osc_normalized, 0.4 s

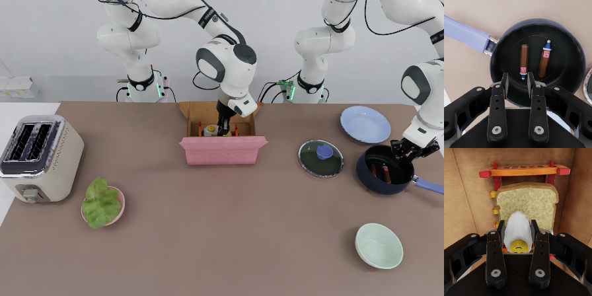R 392 -28 96, -3 -19 -98, 100 0 -3, 40. L 535 588 123, 1 12 -99, -12 -99 -12, 32. Camera 1052 -32 900, -58 1 -81, 0 100 2

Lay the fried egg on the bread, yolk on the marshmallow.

[0.002, -0.003, 0.000, -0.001, 0.001, -0.002, 1.00, 0.000, 0.000, 0.000, 0.000, 0.000, 0.000, 0.27]
